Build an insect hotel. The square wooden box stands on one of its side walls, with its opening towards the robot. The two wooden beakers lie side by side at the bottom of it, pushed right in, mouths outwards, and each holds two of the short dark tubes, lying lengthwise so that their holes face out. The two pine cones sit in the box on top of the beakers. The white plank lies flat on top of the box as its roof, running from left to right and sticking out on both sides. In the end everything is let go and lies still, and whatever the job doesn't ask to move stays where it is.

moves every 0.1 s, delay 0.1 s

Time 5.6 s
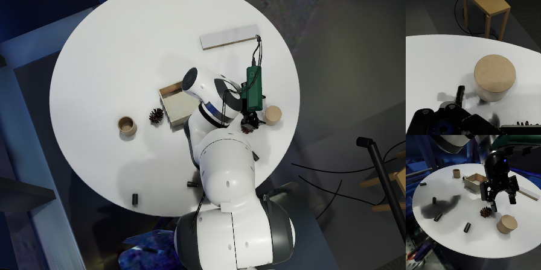C575 R555782347570572496496499400088e515669249

R516529506501504498500
R513525507501504498500
R511522508502503498500
R510518508502503498500
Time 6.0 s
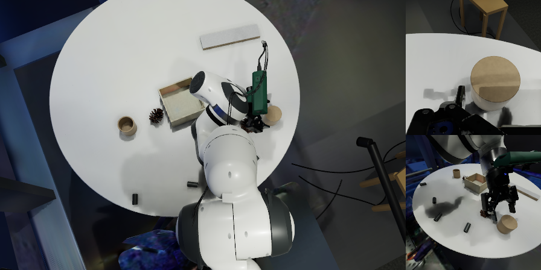C575 R559789346570572494494498400088e515671253

R510515509502503498500
R510514508502503498500
R510513508502503499500
R511514508502503499500
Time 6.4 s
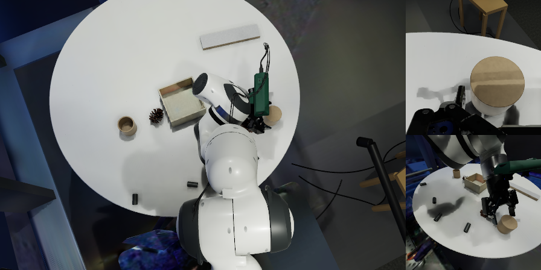C575 R561792346570572494494498400088e516673254

R511514508502503498500
R509512508502502498500
R507510508502502498500
R505509508502502498500
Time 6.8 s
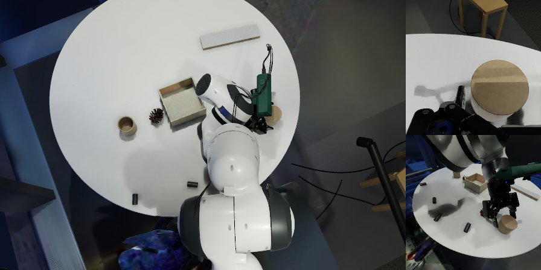C575 R563794346570572494494498400088e516673255

R504507508502503498500
R504507508502503498500
R503507507
R503505506
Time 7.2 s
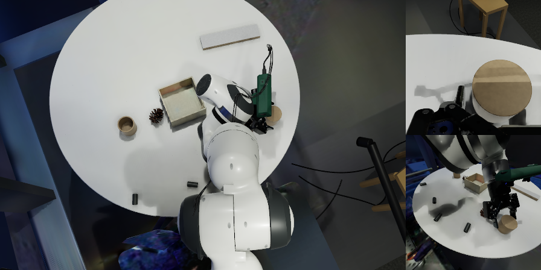C575 R563795346570571494492499400088e516674256

R502503504
R501500502
R500498500
R500497499
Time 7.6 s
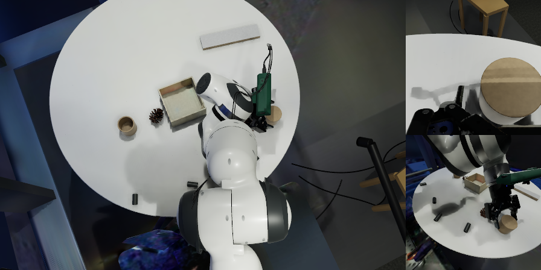C575 R564797348571570494491500400088e515676259

R500497498
R500497497
R500497497
R499497497
R499498497
R499498497
R499498498
R499498498
R499498498500499501460
R499499498500499501460
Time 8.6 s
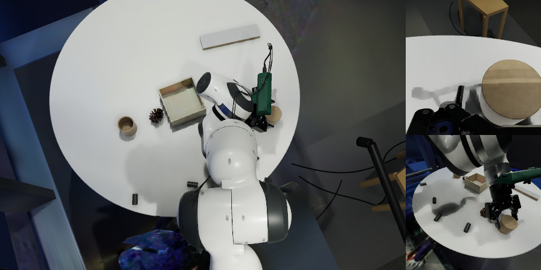C575 R564796348571570494491500400088e515676259

R499499497499499501460
R499501497499499501460
R499501497499499501460
R499502498499499500460
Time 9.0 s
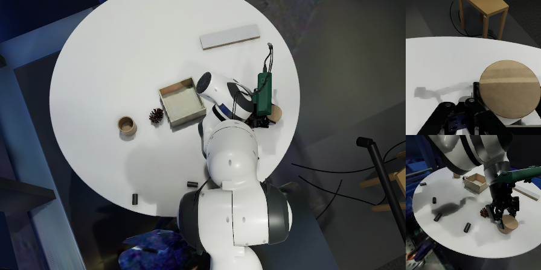C575 R564795348571570494491500400058e516675258

R499501500500499500460
hold
hold
R499501501
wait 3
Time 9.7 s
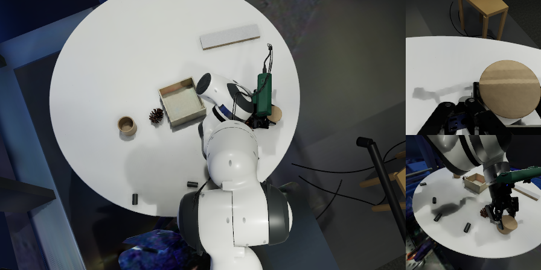C575 R564796347571570494492500400058e516675257

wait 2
R497480500501500508490
R495459499501500516490
R486451492501501524490
R479449485502502528490
R470462477503502530490
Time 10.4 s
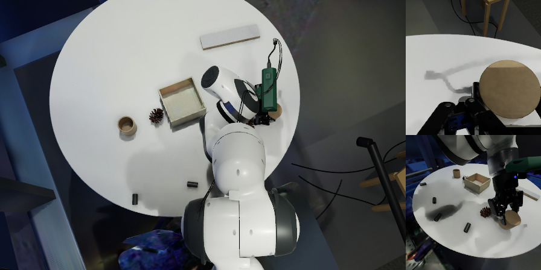C575 R563790349564577495493499400058e518672254

R463477472503502530490
R459491471502501530490
R457499472501501530490
R457503474501501529490
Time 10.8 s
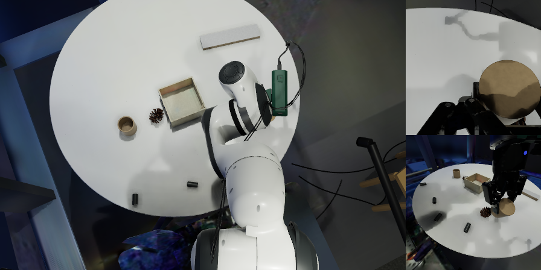C575 R554779343539592498493500400058e523664239

R458504475502501529490
R458504476502502529490
R458504476503502529490
R458503477503502529490
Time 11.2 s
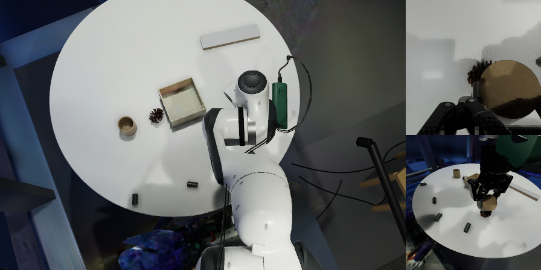C575 R539782334508600499493499400058e524661230

R458503478503502529490
R459504478503501529490
R459505479503502529490
R461507481503502529490
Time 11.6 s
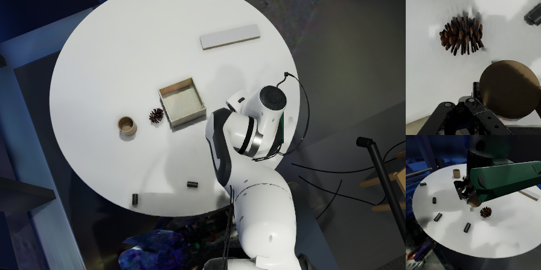C575 R527785327479598500493499400058e525660226

R462508482503502529490
R466510484503502528490
R471510487502502526490
R476510492502502522490
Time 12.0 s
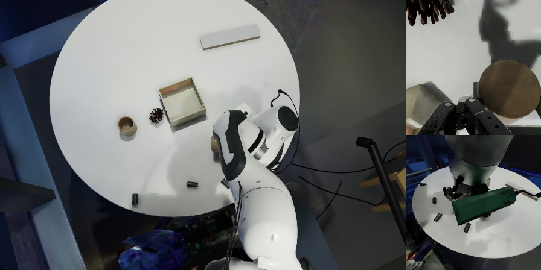C575 R516789320454589503493500400058e526659225

R485507500501502516490
R489508505501502514490
R491509508501502513490
R492509509501502513490
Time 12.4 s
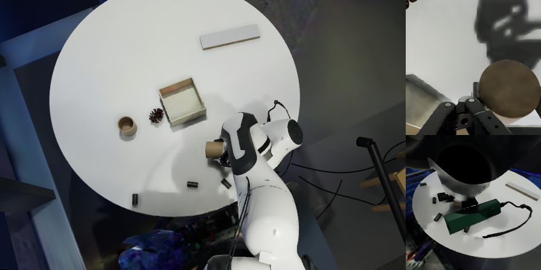C575 R511792316442581504493500400058e526660227

R494510509500502512490
R495507510500502510490
R497506512501502509490
R497505514501502509490
